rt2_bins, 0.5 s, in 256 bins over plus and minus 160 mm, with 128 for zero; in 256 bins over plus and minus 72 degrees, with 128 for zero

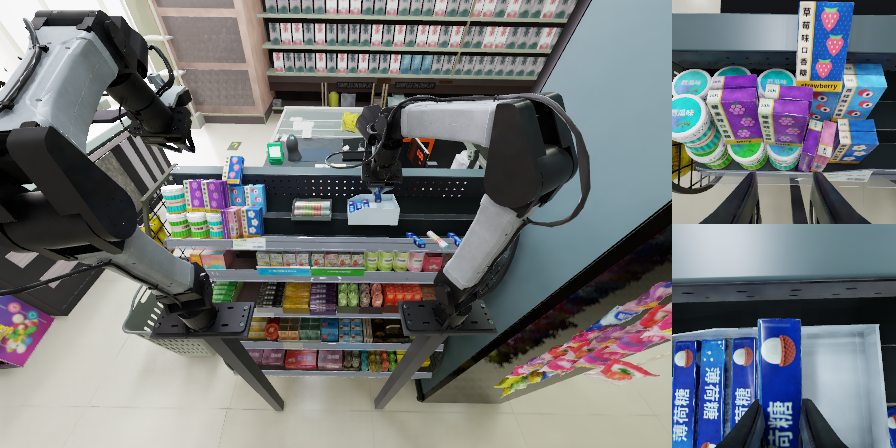R 317 -144 137, 34 -2 -94, -4 -100 1, 19. L 276 323 288, 47 1 -88, 0 -100 -1, 26. Camera -246 -11 559, 71 -2 -71, -2 -100 1

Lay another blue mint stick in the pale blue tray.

0 122 129 115 128 129 128 255 128 128 128 128 128 128 189
